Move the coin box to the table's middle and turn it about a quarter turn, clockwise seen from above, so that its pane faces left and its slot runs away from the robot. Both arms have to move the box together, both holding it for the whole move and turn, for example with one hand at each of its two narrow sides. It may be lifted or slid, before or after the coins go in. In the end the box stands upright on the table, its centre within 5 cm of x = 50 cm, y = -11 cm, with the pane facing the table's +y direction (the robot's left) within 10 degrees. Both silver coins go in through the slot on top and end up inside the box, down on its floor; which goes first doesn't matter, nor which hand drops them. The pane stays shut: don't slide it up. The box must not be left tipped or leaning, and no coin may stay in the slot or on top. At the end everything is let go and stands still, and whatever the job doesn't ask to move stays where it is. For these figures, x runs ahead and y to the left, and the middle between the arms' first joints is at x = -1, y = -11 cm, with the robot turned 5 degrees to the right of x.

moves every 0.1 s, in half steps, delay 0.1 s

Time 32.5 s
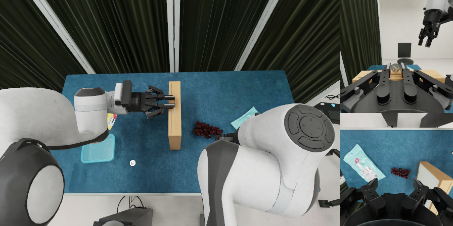C567 R543645287500598520400500499085e525566157 L494652326600500500500500400023e430561247

L500514502
L500514502
L500510502
L500508502
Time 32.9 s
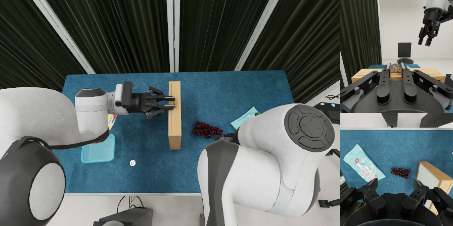C567 R543645287500598520400500499085e525566157 L494653325600500500500500400023e430562248

L500506502
L500506502
L500504502
L500504500
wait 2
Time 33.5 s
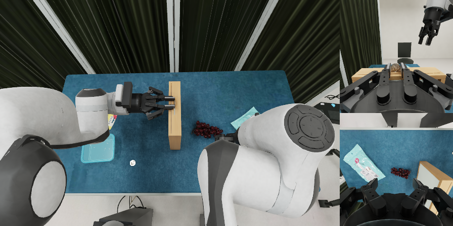C567 R543645287500598520400500499085e525566157 L494653326600500500500500400023e430562248

hold
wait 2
L500500500500502500522
L500500500500502500522
L500500500500502500522
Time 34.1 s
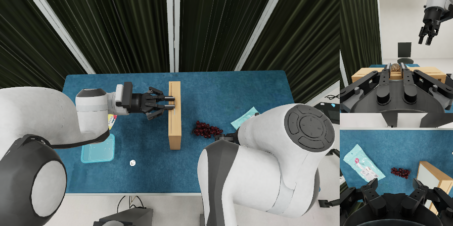C567 R543645287500598520400500499085e525566157 L494653326600500500500500400031e430562249

L500500498500502500514
L500502498500502500505
L500500496
hold
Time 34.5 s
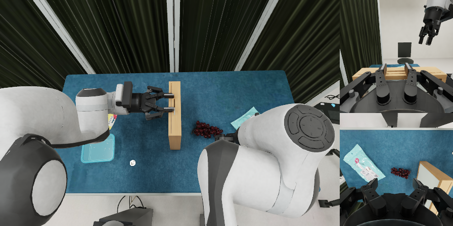C567 R543645287500598520400500499085e525566157 L494654326600500500500500400045e430562249

hold
hold
hold
hold
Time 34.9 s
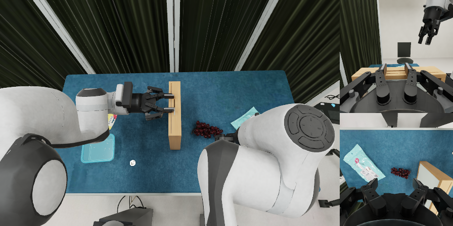C567 R543645287500598520400500499085e525566157 L494653326600500499499500400045e430562249

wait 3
L498492500
L498484500
L490468501
L482454500
L456448496498498504500
L430448493497498506500
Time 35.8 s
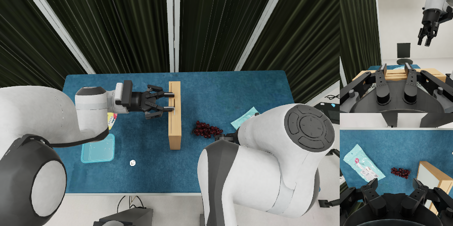C567 R543645287500598520400500499085e525566157 L493650326600500498498501400045e430561247

L420474478496496520489
L419500466497494530489
L435528449496494542491
L448550440497492552500
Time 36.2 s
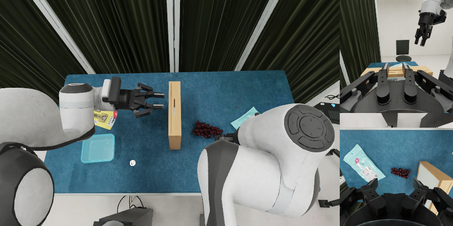C567 R543645287500598520400500499085e525566157 L482650324599510497497501400034e428558242

L457560433496490558500
L459562431496490560500
L459562429498490560500
L459562429498490560500
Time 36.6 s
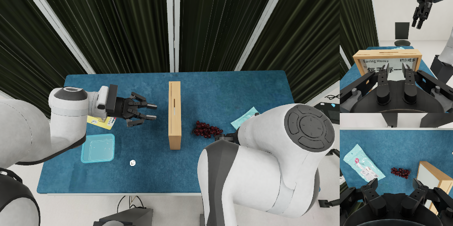C567 R543645287500598520400500499085e525566157 L475661316593536497498499400033e429554232

L459562429500490560500
L457564429500490560500
L457564429500490562500
L455564429500490562500
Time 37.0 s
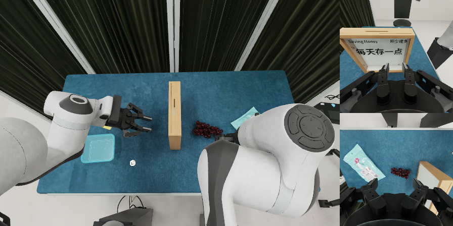C567 R543645287500598520400500499085e525566157 L469672308579561498499498400033e431551223

L455562429500490560500
L453562431502490561500
L451562431502490561500
L449562432504490561500
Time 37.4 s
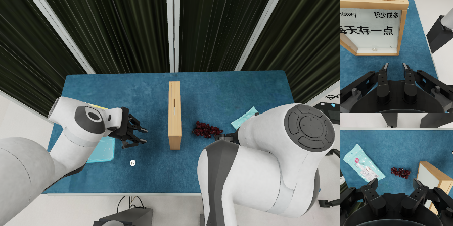C567 R543645287500598520400500499085e525566157 L463683299558581497500496400033e433550216

L449562432504490561500
L446560434506490561500
L446560434506490561500
L446560436506490559500
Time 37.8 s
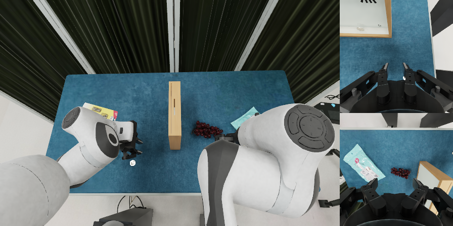C567 R543645287500598520400500499085e525566157 L457693290532595496502496400033e436550212

L459538454508490541500
L460536462508490535500
L459536472507490533500
L458538474507490531500
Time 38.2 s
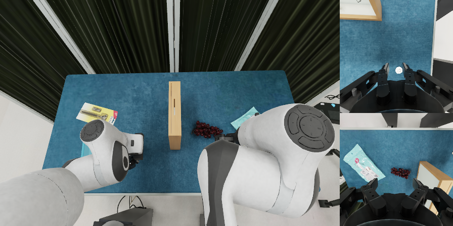C567 R543645287500598520400500499085e525566157 L453700283512599497503497400033e438550213

L470540481506490523500
L479538488507492515500
L484536494507492509500
L488530499505492507500
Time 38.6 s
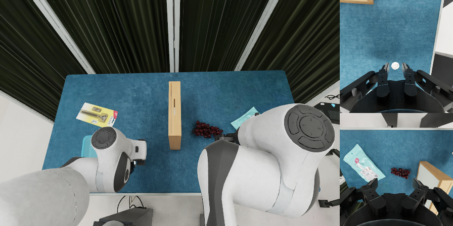C567 R543645287500598520400500499085e525566157 L450705280502600497504497400033e439550217

L490528499506492505500
L492520501506492503500
L496518504506492501500
L496518504506492499500
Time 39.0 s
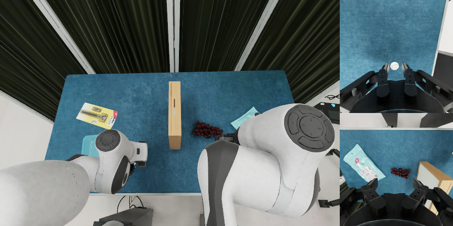C567 R543645287500598520400500499085e525566157 L449709279500600497504497400033e437551222

L498518504506492499500
L500512504506492499500
L499508506506492499500
L499502506506494499500
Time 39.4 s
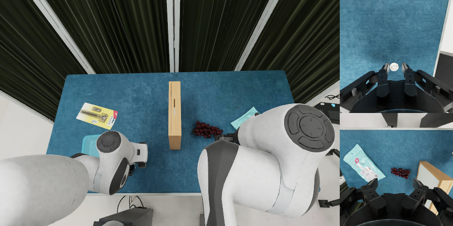C567 R543645287500598520400500499085e525566157 L449711279500600497504497400033e436552225

L497500508508494499500
L497498510508494499500
L497498508506492499500
L496500504504494500500
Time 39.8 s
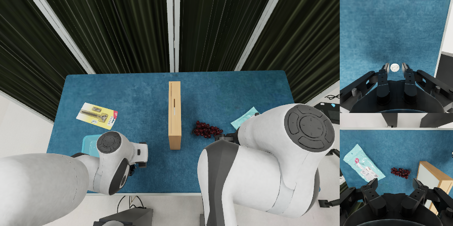C567 R543645287500598520400500499085e525566157 L449711280500600499505499400033e436552226

hold
hold
L500500496
hold
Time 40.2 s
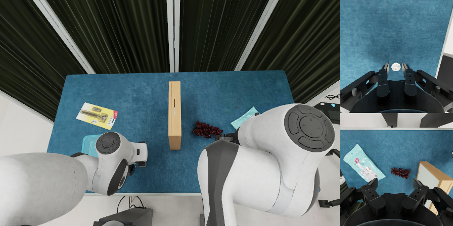C567 R543645287500598520400500499085e525566157 L448711280500600500507500400033e436552226

hold
hold
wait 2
L498502500
L498504502
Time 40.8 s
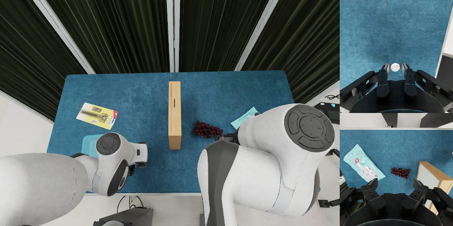C567 R543645287500598520400500499085e525566157 L449711280500600500507500400033e436552226

L496506502
L496508502
L494510501
L494510501
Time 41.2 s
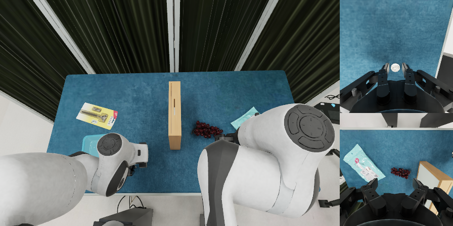C567 R543645287500598520400500499085e525566157 L449711280499600500507500400033e435552227

L494510501
L496510502
L496510502
L498510504
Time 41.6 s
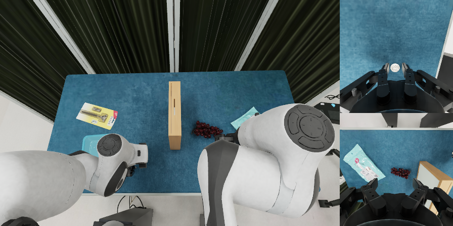C567 R543645287500598520400500499085e525566157 L448712280499600500507500400033e435553228

L498508504
L498508504
L500508504
L499508506
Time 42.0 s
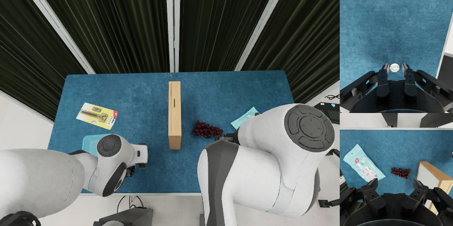C567 R543645287500598520400500499085e525566157 L448713280499600500507500400033e434553229

L501506506
L503506506
L503504506
L503504506
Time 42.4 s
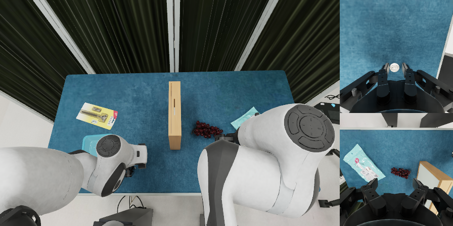C567 R543645287500598520400500499085e525566157 L448713279500600500507500400033e434553230

L503502506
L502502504
hold
hold
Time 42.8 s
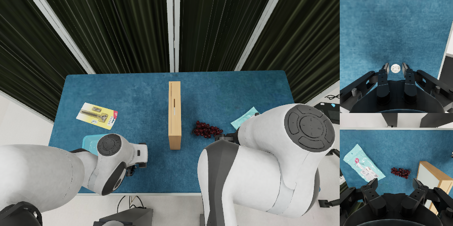C567 R543645287500598520400500499085e525566157 L448714280500600500507500400033e434554231

hold
hold
hold
L500498498500500500466
L500498498500500500466
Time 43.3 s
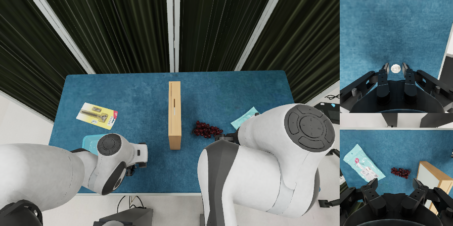C567 R543645287500598520400500499085e525566157 L448714280500600500507500400030e434554231

L498500498500500500470
L498500496500500500477
L498500496500500500477
L498500496500500500477
L498488496
L498476496
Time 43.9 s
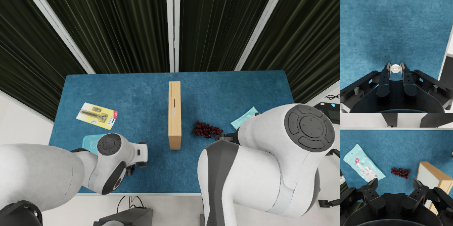C567 R543645287500598520400500499085e525566157 L448714281500600500508500400023e434553230

L498450496
L492422495
L486426497
L486440497504504504490
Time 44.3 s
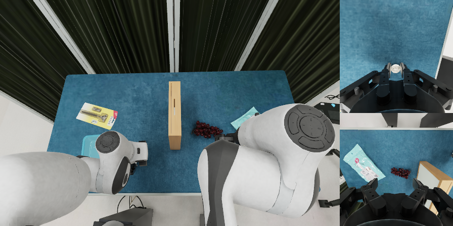C567 R543645287500598520400500499085e525566157 L450709281502600499509499400023e437552224

L489460493504504504490
L493478489
L495488489
L499490492
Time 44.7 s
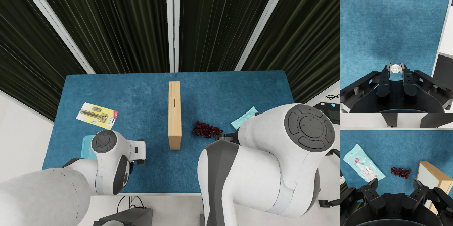C567 R543645287500598520400500499085e525566157 L448705281501600501508500400023e440550216

L499490494
L500490498
L500492498
L500496500
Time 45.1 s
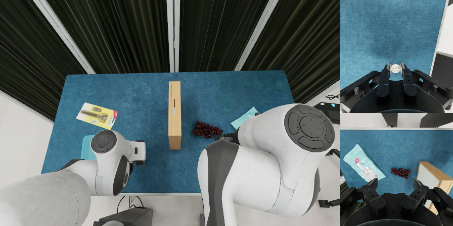C567 R543645287500598520400500499085e525566157 L448704280500600500507500400023e440550214

hold
hold
hold
hold
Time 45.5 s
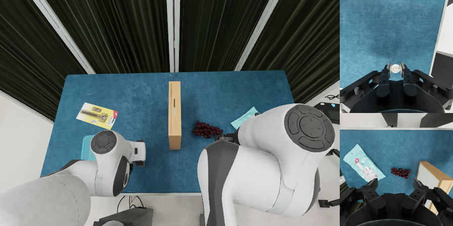C567 R543645287500598520400500499085e525566157 L448703280500600501507501400023e440550212

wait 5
L505496507499500494490
L511488511499500488490
L521468526500502476490
L532448541502502464490
L539430554503502456490
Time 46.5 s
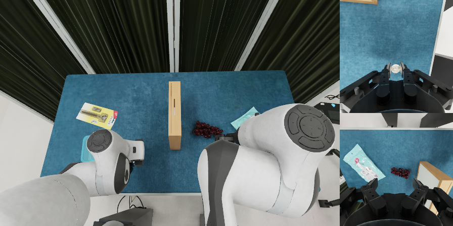C567 R543645287500598520400500499085e525566157 L450702281509600500508499400023e439550211

L544418561503504450490
L546412563505504448490
L546412563506504446490
L544414563506504446490
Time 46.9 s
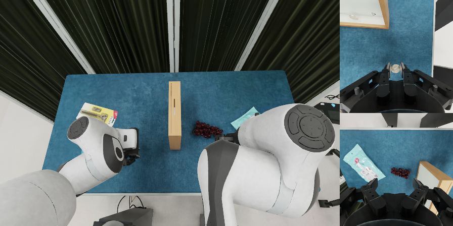C567 R543645287500598520400500499085e525566157 L457690290534594500506498400023e436549208

L542416561506502446490
L540418560504502446490
L540420560504502446490
L538424562503502448490
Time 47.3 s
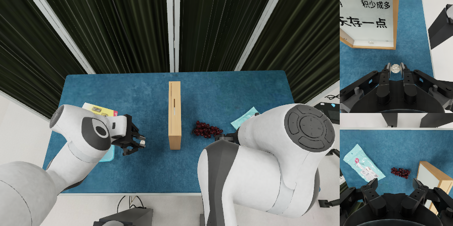C567 R543645287500598520400500499085e525566157 L465677297559581501504498400023e434549208

L536430564503502448490
L533434566501502448490
L531438568501502448490
L529440569499502450490
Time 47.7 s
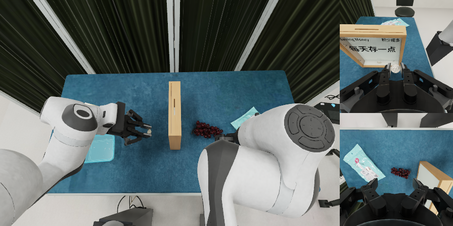C567 R543645287500598520400500499085e525566157 L472664304579562502503499400023e432550212

L527442571499502450490
L525444571499502450490
L523444571499502448490
L525452569499500448490
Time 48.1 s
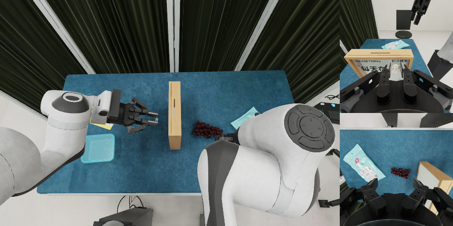C567 R543645287500598520400500499085e525566157 L479652312592538501501499400023e431551220

L529460565499500450490
L533488552501500456490
L532510538499502466490
L529526527499502474490
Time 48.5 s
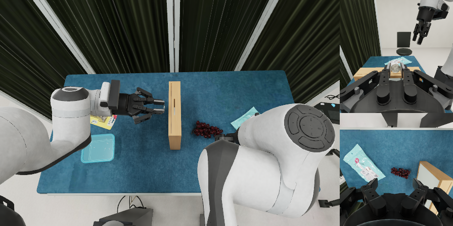C567 R543645287500598520400500499085e525566157 L486645319599515501501500400023e430554230

L528530521498502480490
L522526518500500484490
L516524516499500488490
L513524513499500492490
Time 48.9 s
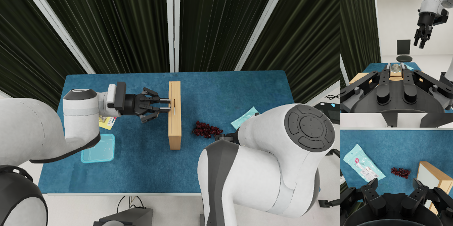C567 R543645287500598520400500499085e525566157 L491646320600505500500501400023e430556238

L511524511499500494490
L511524509499500494490
L511526509499500494490
L505524509
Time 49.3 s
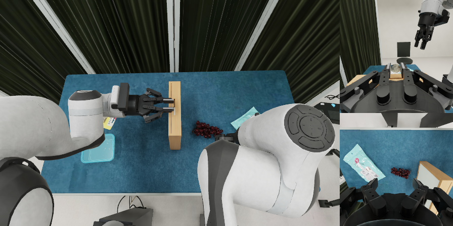C567 R543645287500598520400500499085e525566157 L493647320600501500500501400023e431557240

L501522508
L497520510
L495518510
L493518509
